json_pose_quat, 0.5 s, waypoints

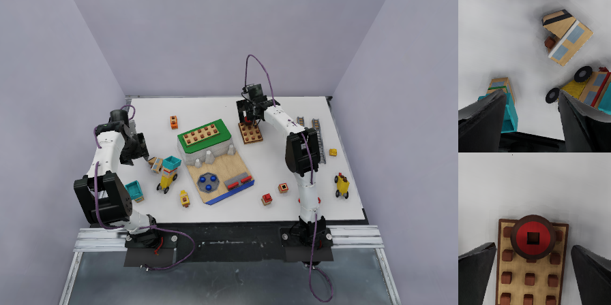R 550 -105 83, 65 18 -74, 27 -96 1, 76. L 286 371 125, 26 8 -96, 34 -94 1, 56. Camera -173 14 950, 51 -2 -86, -1 -100 1
{"right": {"position": [0.550, -0.105, 0.083], "rotation": [0.047, -0.924, -0.129, -0.356], "gripper": 0.076}, "left": {"position": [0.286, 0.371, 0.125], "rotation": [0.018, -0.975, -0.174, -0.139], "gripper": 0.056}}

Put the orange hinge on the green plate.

{"right": {"position": [0.547, -0.105, 0.122], "rotation": [0.051, -0.917, -0.127, -0.374]}, "left": {"position": [0.388, 0.365, 0.135], "rotation": [0.035, -0.959, -0.145, -0.243], "gripper": 0.055}}
